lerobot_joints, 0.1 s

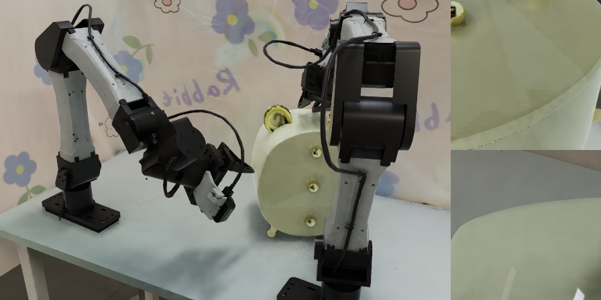R joints 21 69 73 -53 -25 2, 267 -130 275, 39 61 -69, 56 -75 -35, 30. L joints -100 92 54 -15 -56 56, 76 -70 154, 76 -48 -45, -25 43 -87, 74. Camera -587 -455 549, 78 49 -39, 53 -85 0
{"right_j1.pos": 21.0, "right_j2.pos": 69.2, "right_j3.pos": 73.0, "right_j4.pos": -53.4, "right_j5.pos": -25.2, "right_j6.pos": 2.1, "right_grip.pos": 30, "left_j1.pos": -99.6, "left_j2.pos": 91.8, "left_j3.pos": 54.3, "left_j4.pos": -14.8, "left_j5.pos": -55.6, "left_j6.pos": 56.3, "left_grip.pos": 75}

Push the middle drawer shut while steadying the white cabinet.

{"right_j1.pos": 21.3, "right_j2.pos": 70.9, "right_j3.pos": 82.6, "right_j4.pos": -57.5, "right_j5.pos": -25.0, "right_j6.pos": 2.2, "right_grip.pos": 36, "left_j1.pos": -105.2, "left_j2.pos": 90.0, "left_j3.pos": 54.3, "left_j4.pos": -21.5, "left_j5.pos": -56.9, "left_j6.pos": 48.2, "left_grip.pos": 80}
